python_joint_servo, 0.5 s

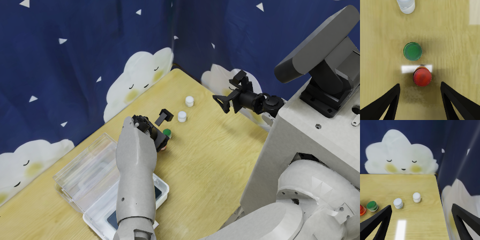R joints 30 -4 -2 126 -3 -26 1, 450 -241 207, 94 1 -34, 2 -100 2, 89. L joints 30 29 -54 -86 -14 35 63, 532 10 64, 0 -42 -91, -100 -1 0, 60. Camera 28 444 1222, 37 -40 -84, -72 -69 1
right.servo_j([0.532, -0.073, -0.040, 2.208, -0.057, -0.460, 0.010])
right.gripper.move(0.089)
left.servo_j([0.517, 0.499, -0.941, -1.503, -0.253, 0.613, 1.100])
left.gripper.move(0.060)

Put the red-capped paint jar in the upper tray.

left.servo_j([0.493, 0.449, -0.958, -1.426, -0.268, 0.570, 1.040])
left.gripper.move(0.062)
